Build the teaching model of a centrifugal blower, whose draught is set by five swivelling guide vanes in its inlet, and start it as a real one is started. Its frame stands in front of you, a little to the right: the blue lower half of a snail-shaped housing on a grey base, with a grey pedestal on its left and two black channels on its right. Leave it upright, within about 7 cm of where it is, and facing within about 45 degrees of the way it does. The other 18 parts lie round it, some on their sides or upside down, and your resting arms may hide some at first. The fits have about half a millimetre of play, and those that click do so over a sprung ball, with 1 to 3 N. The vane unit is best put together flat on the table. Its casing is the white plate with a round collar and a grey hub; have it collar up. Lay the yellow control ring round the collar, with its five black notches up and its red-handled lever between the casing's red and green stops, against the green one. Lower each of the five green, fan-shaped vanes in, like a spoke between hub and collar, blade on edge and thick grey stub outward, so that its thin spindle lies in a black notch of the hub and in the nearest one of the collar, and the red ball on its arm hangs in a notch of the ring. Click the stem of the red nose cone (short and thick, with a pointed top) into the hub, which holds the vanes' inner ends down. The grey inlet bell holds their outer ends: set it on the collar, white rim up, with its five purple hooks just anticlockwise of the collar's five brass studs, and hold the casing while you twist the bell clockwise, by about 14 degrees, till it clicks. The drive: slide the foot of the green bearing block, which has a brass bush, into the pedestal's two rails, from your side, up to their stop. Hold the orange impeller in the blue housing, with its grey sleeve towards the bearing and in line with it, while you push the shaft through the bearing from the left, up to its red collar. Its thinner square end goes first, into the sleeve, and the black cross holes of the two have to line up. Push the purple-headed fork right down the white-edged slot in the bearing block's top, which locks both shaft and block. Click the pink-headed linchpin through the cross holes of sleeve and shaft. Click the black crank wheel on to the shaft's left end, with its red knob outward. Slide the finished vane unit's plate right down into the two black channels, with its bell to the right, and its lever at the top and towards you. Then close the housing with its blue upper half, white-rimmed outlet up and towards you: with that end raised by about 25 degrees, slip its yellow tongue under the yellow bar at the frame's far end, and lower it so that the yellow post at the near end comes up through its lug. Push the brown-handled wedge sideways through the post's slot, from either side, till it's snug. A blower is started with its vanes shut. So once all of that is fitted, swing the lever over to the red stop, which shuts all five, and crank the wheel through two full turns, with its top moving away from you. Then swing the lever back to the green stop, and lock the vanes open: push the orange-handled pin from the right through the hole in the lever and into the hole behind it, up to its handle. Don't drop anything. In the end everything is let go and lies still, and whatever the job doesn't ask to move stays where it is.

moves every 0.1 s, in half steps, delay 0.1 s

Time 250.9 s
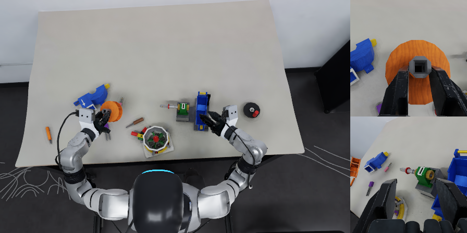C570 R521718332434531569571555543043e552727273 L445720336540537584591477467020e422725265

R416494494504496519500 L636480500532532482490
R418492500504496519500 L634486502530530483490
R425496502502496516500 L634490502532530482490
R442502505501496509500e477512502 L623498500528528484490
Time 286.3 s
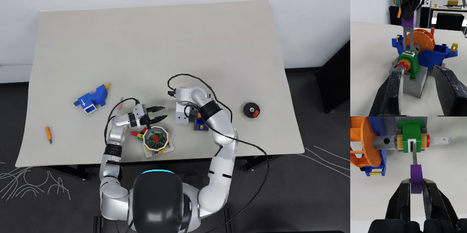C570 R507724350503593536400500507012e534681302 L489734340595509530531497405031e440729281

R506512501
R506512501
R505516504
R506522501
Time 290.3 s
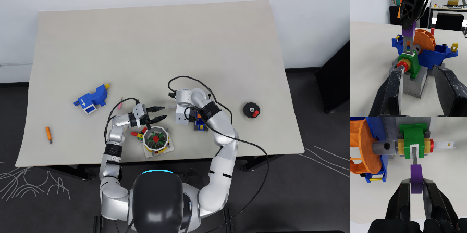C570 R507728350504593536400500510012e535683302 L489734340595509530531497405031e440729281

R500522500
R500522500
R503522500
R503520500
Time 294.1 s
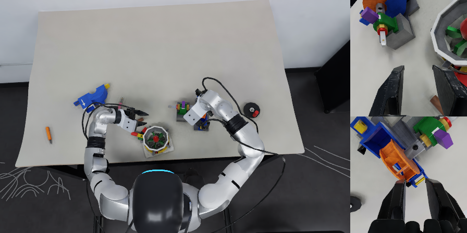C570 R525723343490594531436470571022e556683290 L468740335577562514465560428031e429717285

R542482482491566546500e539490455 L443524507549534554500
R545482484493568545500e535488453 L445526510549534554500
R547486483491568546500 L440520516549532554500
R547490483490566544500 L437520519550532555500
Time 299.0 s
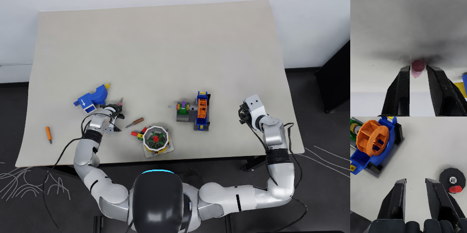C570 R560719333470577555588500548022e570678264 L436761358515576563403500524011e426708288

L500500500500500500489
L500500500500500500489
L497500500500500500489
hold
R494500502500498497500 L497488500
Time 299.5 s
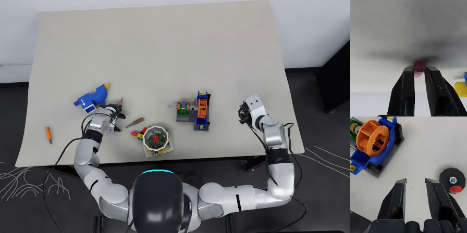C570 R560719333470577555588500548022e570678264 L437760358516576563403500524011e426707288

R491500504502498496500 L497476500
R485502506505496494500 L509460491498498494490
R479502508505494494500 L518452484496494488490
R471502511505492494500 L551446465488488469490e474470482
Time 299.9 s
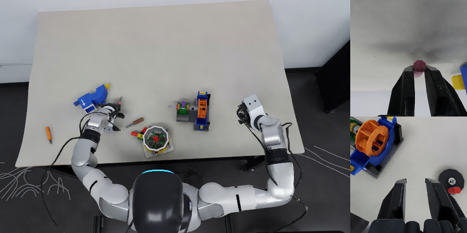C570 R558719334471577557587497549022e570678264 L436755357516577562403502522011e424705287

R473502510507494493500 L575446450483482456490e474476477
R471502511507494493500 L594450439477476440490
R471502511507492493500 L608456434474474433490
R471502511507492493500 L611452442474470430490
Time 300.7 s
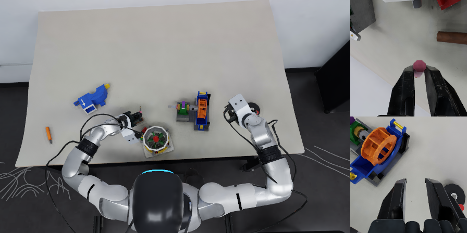C570 R550720337474575560582485555022e569680267 L467742339548570552425564482011e419708280

R469500512507492493500 L603454468474468430490
R472500513507494493500 L597456474475466432490
R472500513507494490500 L594460476475466432490
R475500510507494490500 L590466482475466434490
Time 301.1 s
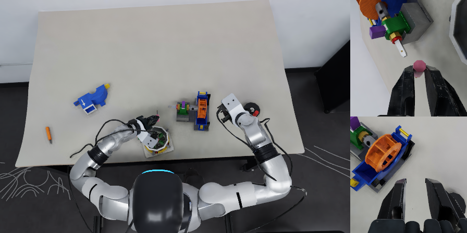C570 R545721339474574562580480557022e569681269 L485736333564555553462583459011e424718279

R474500512507492490500 L589468487475468434490
R474500512507492490500 L589472493475468434490
R474500512509492489500 L587482494473468436490
R477500512509492489500 L583486502475466439490
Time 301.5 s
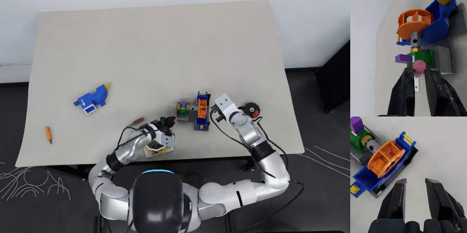C570 R541721341475573564576474559022e569682271 L502731332572537559506581442011e437729278

R474500512509492491500 L584492506477468440490
R477500512509494491500 L563504516482476454490
R478500511507494490500 L542516521485482469490
R481500508506494491500 L528518519492492481490
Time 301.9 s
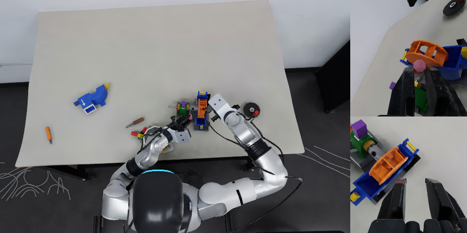C570 R537721342476571566573468561022e568684274 L514732335569523569540567437011e451735276

R485500506504496492500 L522518516495496486490
R489500505504496495500 L513514511497500492490
R489498505504496495500 L512508506500502493490
R494498505504498495500 L512498499501504494490
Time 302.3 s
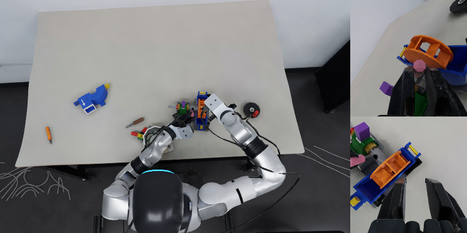C570 R535722343477571567571466561022e567684275 L515735339568523570543564437011e453736276

R492496503 L511494495502504496490
R497498502 L513490491
R496498501 L510492490
R494498502 L510492490
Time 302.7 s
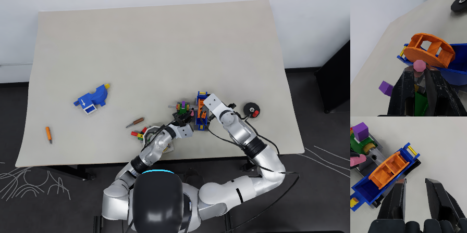C570 R535721343477571567571465561022e567684276 L515735339568522570543565437011e453736276

R494498502 L512492489
R497498502 L510494490
L507496493
L505498496
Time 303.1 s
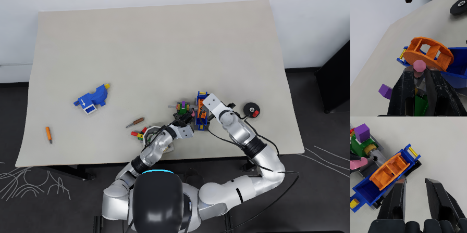C570 R535721343477570567570464561022e567684276 L516735338569521569543564437011e454736276

hold
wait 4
L497502500
L497504500502502499490
hold
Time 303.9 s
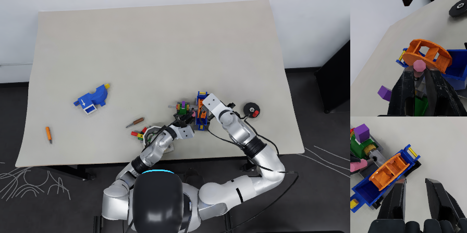C570 R535721344477570567570464561022e567684276 L517735338570520568543564437011e454736276

L498506504
L496506508
L494508509
L494504509
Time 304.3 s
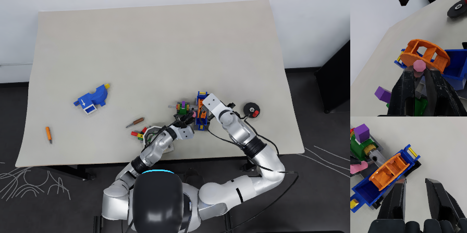C570 R535721344477570567570464561022e567684276 L517736338571520568543564437011e453736275

L496502508
L496502508
L497502510
L495502511
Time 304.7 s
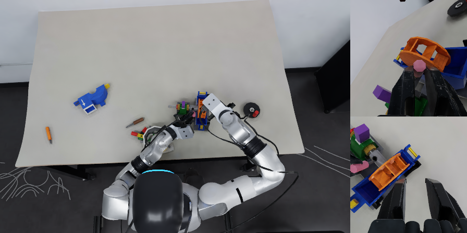C570 R535721344477570567570464561022e567684276 L517736339571520568543565437011e453736276

L495506514
L495508514
L493512517
L492518520
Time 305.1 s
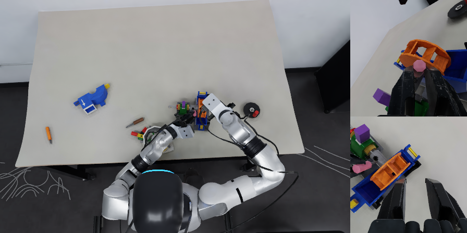C570 R535721344477570567570464561022e567684276 L518736339572517567543565437011e454735276

L488520521497494502490
L500500500500500500490
L500500500500500500490
hold
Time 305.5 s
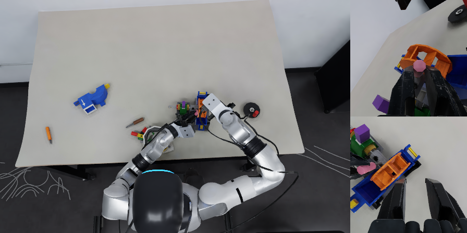C570 R535721344477570567570464561022e567684276 L519735340573516566543565437011e454735277

L497504502
L497504502
L497504502
L493504500495494504490
L487502499492490506490
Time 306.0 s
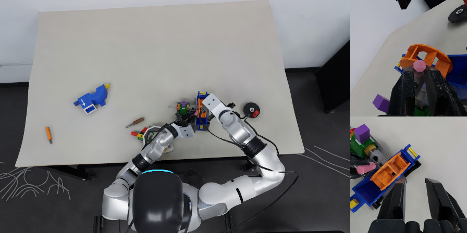C570 R535721344477570567570464561022e567684276 L519735339573516566543565437011e454735277

L483500497490488507490
L483498497490488507490
L489498498494492505490
L494496499
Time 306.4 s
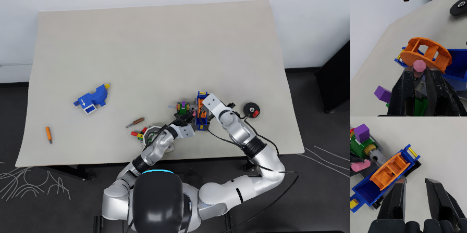C570 R535721344477570567570464561022e567684276 L517736339568523570545562436011e455735276

hold
hold
hold
hold
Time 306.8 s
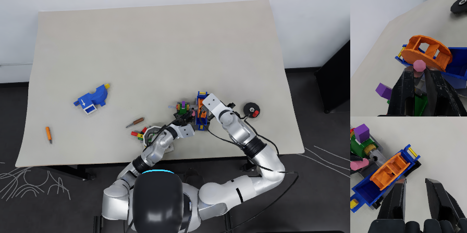C570 R535721344477570567570464561022e567684276 L516736339567523570545562436011e455736276

hold
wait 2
L500500500502500499490
L501500502503500498490
L501500502506502498490
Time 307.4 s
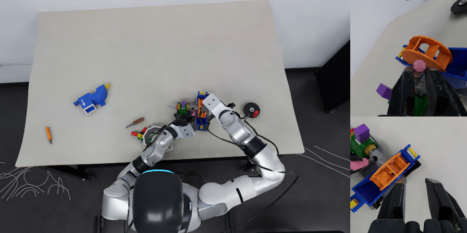C570 R535721344477570567570464561022e567684276 L517735339568522570545563437011e455736276

hold
hold
L498506501502500499490
L497506502
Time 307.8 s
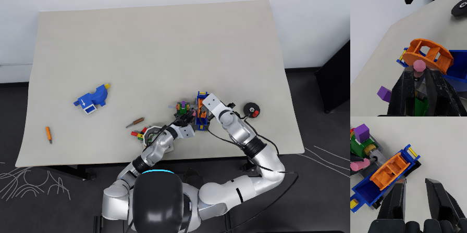C570 R535721344477570567570464561022e567684276 L517735339568520570545564438011e455736276

L498506504
L499504506
L500506507
L500504510
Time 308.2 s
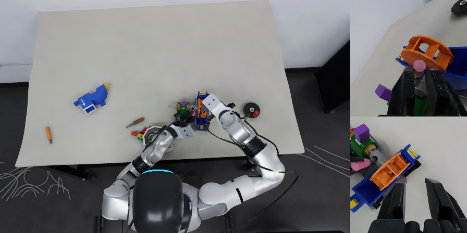C570 R535721344477570567570464561022e567684276 L517736339568520570545564438011e454736276

L499506513
L499508513
L499508513
L499508513
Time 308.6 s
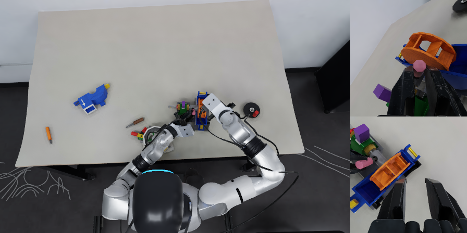C570 R535721344477570567570464561022e567684276 L517738341568520570545565438011e455735277

L501510514
L499510513
L499510513
L499510513
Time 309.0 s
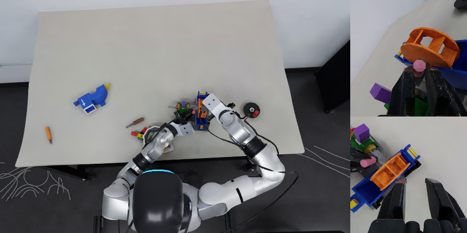C570 R535721344477570567570464561022e567684276 L517740343568520570545565438011e455735277

L499508513
L499504508
L501500504
L500500503
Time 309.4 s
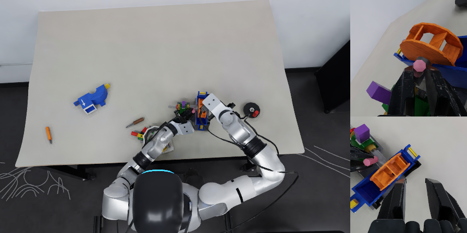C570 R535721344477570567570464561022e567684276 L517741344568520570545565438011e455734278

L500500503
L498500504
hold
hold
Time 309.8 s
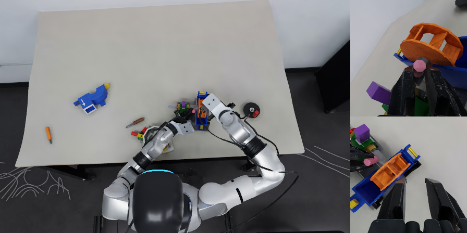C570 R535721344477570567570464561022e567684276 L517741344569519570545565438011e455734278

hold
R499500498501500502540 L500500503500500500514
R500500500501500502540 L500500503500500500511
R499500498500500500540 L500500503500500500508
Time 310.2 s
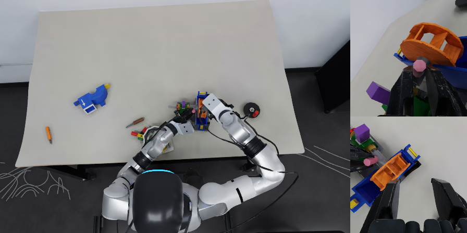C570 R534721344477570568570464561055e567684276 L517741345568520570545564438021e455734278

R500500500500500500528 L500496500
R502500499500500500516 L500496500
R500500500500500500505 L502496499
hold
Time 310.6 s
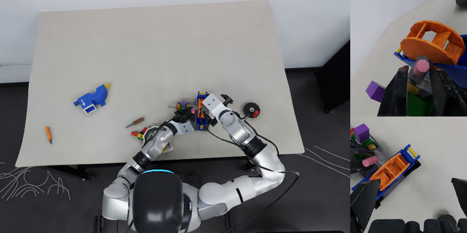C570 R535721344477570568570464561082e568685275 L517741345568520570545564438022e455734278

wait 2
R519512496502510506500 L491496491
R540524493505522514500 L482496481
R559534489510534520500 L472486468
R566532492516540525500 L469474461500502497500
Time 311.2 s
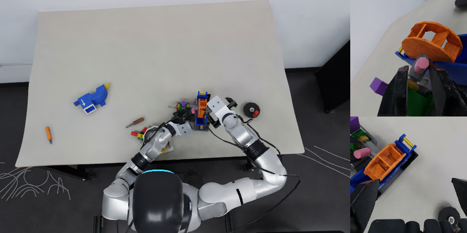C570 R544728341484568572581468549082e569685271 L513739341569519570545564438022e451736275

R580538491517548527500 L461446449501508492500
R586540492521552529500 L456424443502514489500
R593546492521554532500 L442408443504520485500
R602548491521556529500 L432406443507526483500
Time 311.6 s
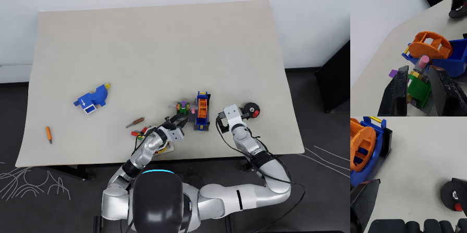C570 R556736339494560579595479523082e571687265 L507729333575515565544562435022e444736270

R603546492521558529500 L412424453513530488500
R601550489518556529500 L399442459520534493500
R587544494514546522500 L399474477523534501500
R572540497509536516500 L406498489521530505500
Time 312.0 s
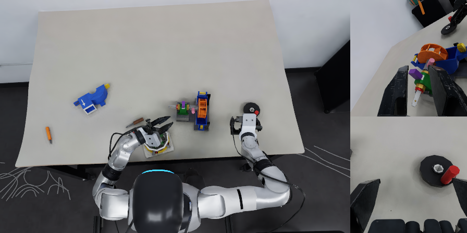C570 R572745337511553584599495490082e572693263 L491719326587507549532568434022e432733266

R547532503506522508500 L418520503517522507500
R532530504504514505500e496538501 L429532507513518508500
R521522505501508502500e497530500 L448530510509512506500
R516510508 L459528512506506505500
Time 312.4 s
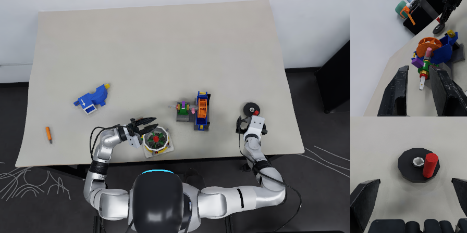C570 R578751338519551584598501478082e571699264 L480723326593506537520575437022e428730267

R510502507 L474518509
R506504501 L483510507
L489504505
L491502504
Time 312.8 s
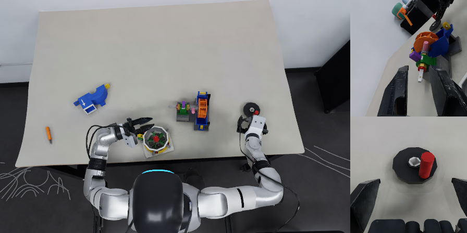C570 R579751339520550584597500477082e571701264 L478725327593507536518577438022e427729268

L491502504
L492502503
L492502503
L496502501
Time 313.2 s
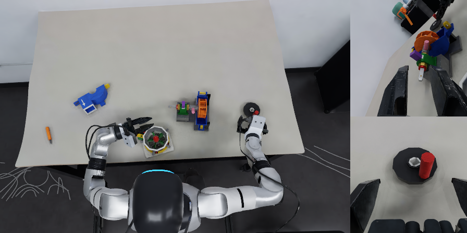C570 R579751339519550584597500478082e571701264 L477725327593507537519576438022e427729268

L497502502
hold
hold
hold
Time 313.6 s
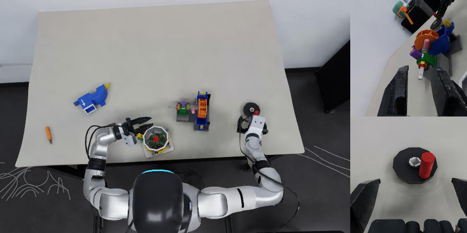C570 R579751339519550584598500478082e571701265 L477725327593507537519576438022e427729268

hold
R504506512
R506514523
R509520530
R514520529
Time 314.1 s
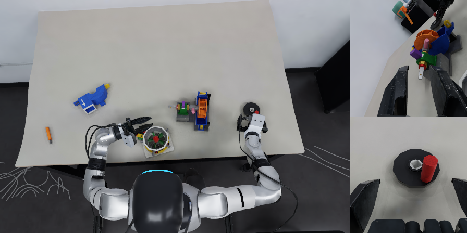C570 R579753343519550584598500478082e569703267 L477725327593507537519576438022e427729268

R512520531
R511524529
R513514518
R513512515
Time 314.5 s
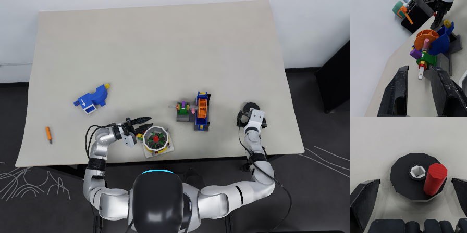C570 R581757348519550584598500478082e566708272 L477725327593507537519576438022e427729268

R507512517
R505512521
R504510512
R503508510
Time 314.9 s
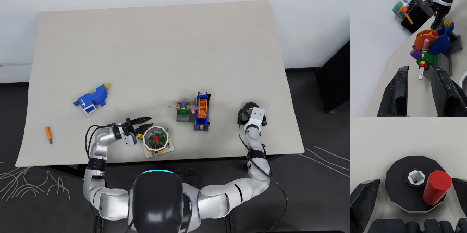C570 R582758351520550584597500478082e564710275 L477725327593507537519576438022e427729268

R502506513
R499508516
R503510515
R502508513
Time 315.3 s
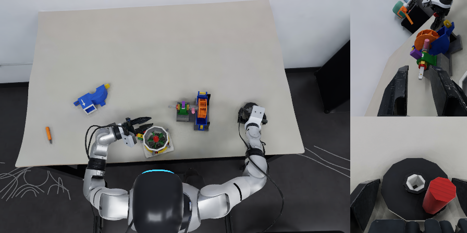C570 R583760353519550584597500478082e562711277 L477725327593507537519576438022e427729268

R500506507
hold
R495502504
R495500504
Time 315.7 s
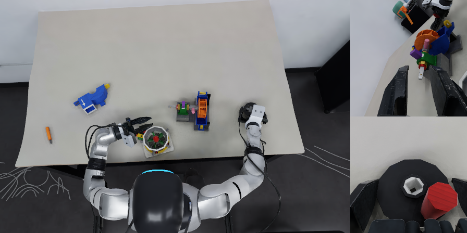C570 R583760353520551584597499477082e561712278 L477725327593507537519576438022e427729268

R495500504
R495500504
hold
hold
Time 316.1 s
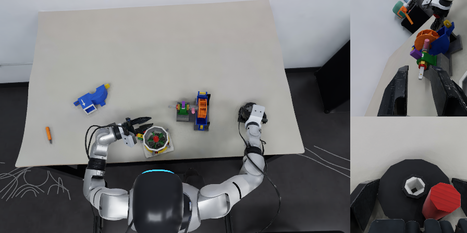C570 R583760354519551584598499478082e561712278 L477725327593507537519576438022e427729268

hold
hold
R500500500500500500476
R500500500500500500476
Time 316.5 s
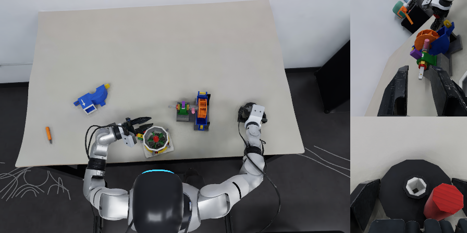C570 R583760354519551584598499478072e561712279 L477725327593507537519576438022e427729268

R500500500500500500486
R500500500500500500488
R500500500500500500488
R500500500500500500488
R500488500 L496498498
R500474500 L492498496504502502500
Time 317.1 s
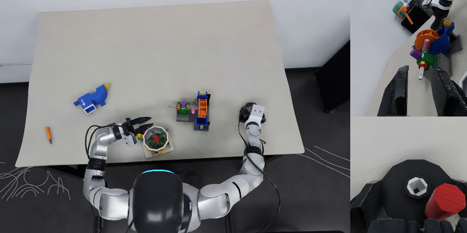C570 R583759354519551584598499479070e562710277 L476725327593507537519576438022e427729268

R486462495498496501490 L486494495507504503500
R481454487498494504490 L483494493508504504500
R456448470495482506490 L478494494510504503500
R427452457491470511490 L478494494511506505500
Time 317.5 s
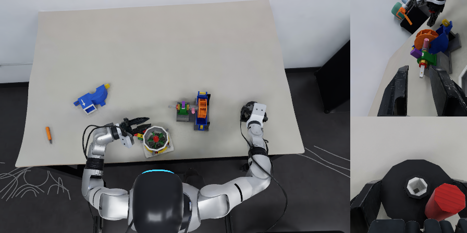C570 R580751350513553584599499485070e567703272 L473724326593508535515579441022e426728268

R405446448489460513490 L481494494510504503500
R388448448488454514490 L485494496510504503500
R374454448486448515490 L492494496506504501500
R376452449486448515490 L493498497504502502500
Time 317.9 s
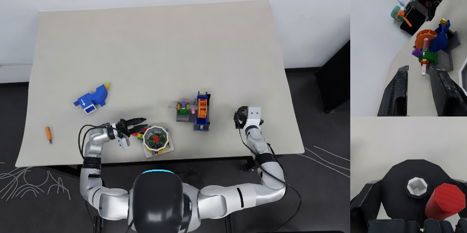C570 R563743340488560579599505512070e571692266 L471723326594508533512582445022e425727269

R372458449485446516490 L493498497504502502500
R374458453485446516490 L493498497507502503500
R378456457485446513490 L494496499507502503500
R378458457483446515490 L496496501
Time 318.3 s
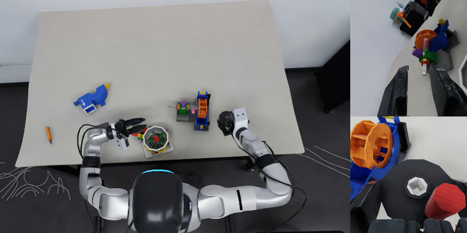C570 R541735333459564564589515542070e571686265 L471723325594508532511584447022e425726269

R376462459482446513490 L496498501504502502500
R377464460482446513490 L496498501
R377468466481444511490e489540557 L500498500504502502500
R379470469479444512490e477544574 L503500500
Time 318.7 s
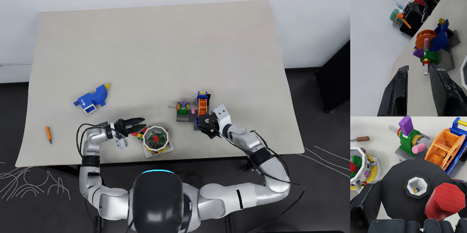C570 R518729327434565538568529568070e568688273 L471722326595508531510585449022e425726270

R385470477483444510490 L507500503
R393470486486448508490 L510502503
R399484487483452507490 L512504503
R413488496482458506490 L514504502
